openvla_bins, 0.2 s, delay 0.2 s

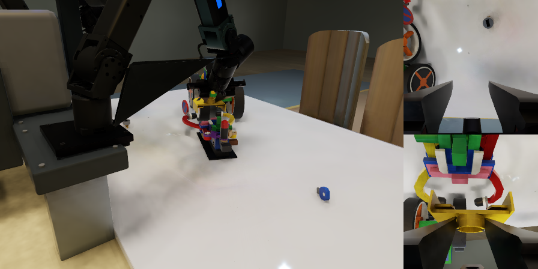R 28 -105 896, -20 43 88, -96 8 -25, 33. L -306 -244 1030, 34 74 58, -93 34 11, 49. Camera 383, 0 -93 -37

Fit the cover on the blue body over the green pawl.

129 134 131 128 130 129 64 128 128 128 128 128 128 147
